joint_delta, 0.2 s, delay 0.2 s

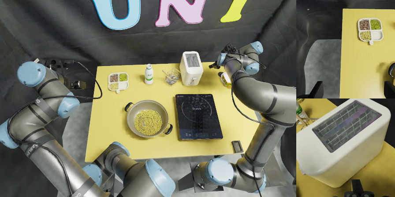R joints -105 -124 -82 -58 129 -62, 697 -455 161, 27 59 -76, 78 -59 -18, 0. L joints -45 -55 -110 -86 72 40, 376 372 414, 47 -1 -88, 2 -100 2, 88. Camera -107 42 1086, 52 -3 -86, -5 -100 0

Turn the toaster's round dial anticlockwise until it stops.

R486513479491529538499
